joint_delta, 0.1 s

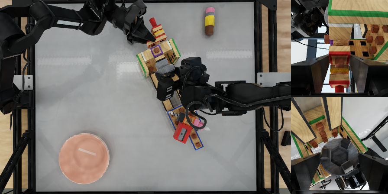R joints 1 89 43 2 30 67, 79 -69 115, 49 63 -61, -35 78 52, 65. L joints 41 139 74 57 75 -85, 183 -24 112, -58 -82 -3, -1 4 -100, 31. Camera -5 -6 716, 1 1 -100, -1 -100 -1

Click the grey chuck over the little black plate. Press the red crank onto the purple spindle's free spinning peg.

R497504501505500496460 L497509497550498483469
